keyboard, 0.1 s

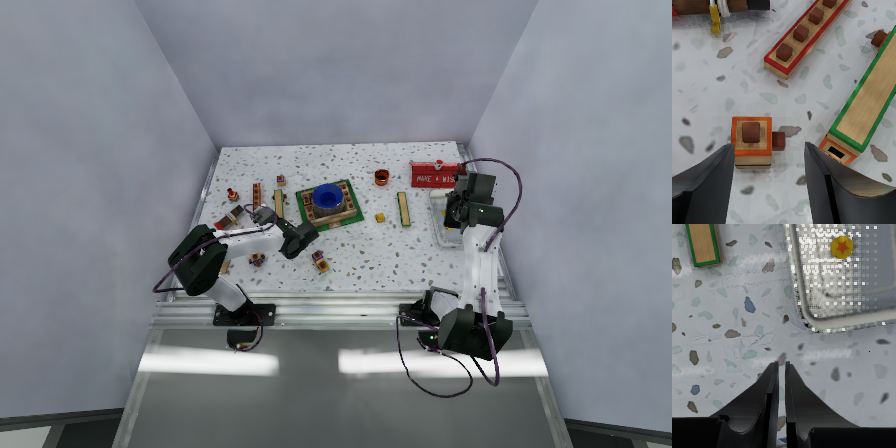R 307 733 445, 7 77 64, 99 2 -13, 3. L -280 830 477, -65 30 69, 71 -6 70, 39. Camera 932, -4 86 51, 100 5 0

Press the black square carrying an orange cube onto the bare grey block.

-
